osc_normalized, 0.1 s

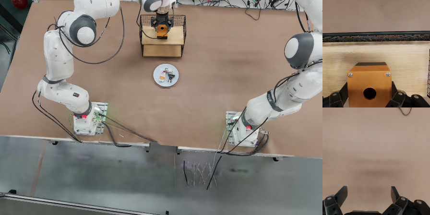R 574 -510 410, -5 -4 -100, 6 -100 4, 83. L 539 59 215, 0 0 -100, 6 -100 0, 72. Camera -315 13 1209, 30 2 -95, 6 -100 0

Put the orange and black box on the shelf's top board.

[0.000, 0.000, 0.000, 0.000, 0.000, 0.000, -1.00, 0.000, 0.001, -0.016, 0.000, 0.000, 0.000, 0.22]
